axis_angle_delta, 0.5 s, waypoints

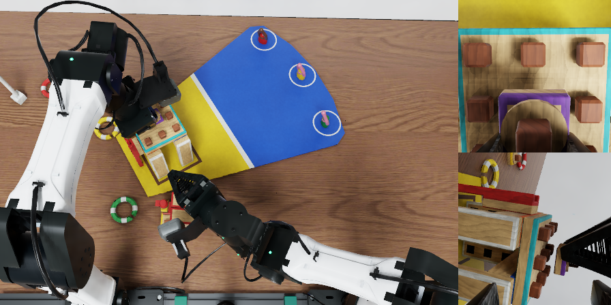R 228 115 176, 65 71 -27, 10 27 96, 49. L 354 184 184, 16 -25 -96, -87 -50 -2, 30. Camera 15 40 893, 36 -3 -93, 0 -100 3

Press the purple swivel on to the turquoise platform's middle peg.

right position: 0.0 0.0 0.0; gripper: 4.9
left position: 0.2 0.0 -2.2; rotation: 0.10 0.99 -0.03 3.6; gripper: 2.8
